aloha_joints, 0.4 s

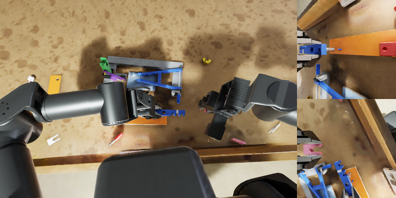R joints 59 -96 -44 -140 16 -3 69, 300 -247 174, 12 9 -99, 49 86 14, 27. L joints -73 28 -88 -118 -125 -60 20, 320 -63 109, -7 -50 -86, 99 -14 0, 26. Camera 146 -2 848, 30 -4 -95, -11 -99 0
[-1.266, 0.493, -1.538, -2.056, -2.177, -1.046, 0.344, 0.24, 1.036, -1.675, -0.771, -2.439, 0.274, -0.045, 1.204, 0.26]

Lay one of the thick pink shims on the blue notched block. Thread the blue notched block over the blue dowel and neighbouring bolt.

[-1.254, 0.488, -1.551, -2.047, -2.192, -1.038, 0.338, 0.10, 1.036, -1.675, -0.771, -2.439, 0.274, -0.045, 1.204, 0.12]
